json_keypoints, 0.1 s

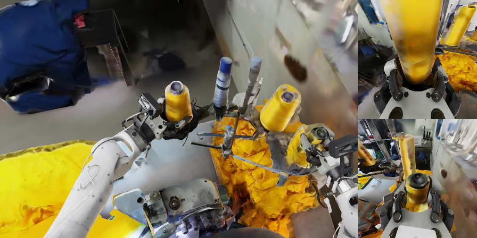R 441 -421 325, 99 13 -5, 13 -99 0, 47. L 613 -87 304, 47 -89 0, -89 -47 0, 73. Camera 167 18 1061, 48 -11 -87, -22 -98 0
{"right": {"points": [321.8, -436.9, 331.0, 436.1, -387.7, 324.9, 445.1, -454.0, 324.8]}, "left": {"points": [556.9, 19.1, 303.5, 571.3, -108.8, 303.9, 654.1, -65.4, 304.0]}}

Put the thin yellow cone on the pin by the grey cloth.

{"right": {"points": [321.8, -436.7, 331.0, 439.2, -410.2, 324.9, 442.0, -431.6, 324.8]}, "left": {"points": [556.9, 19.1, 303.5, 589.4, -99.3, 303.9, 636.0, -74.9, 304.0]}}
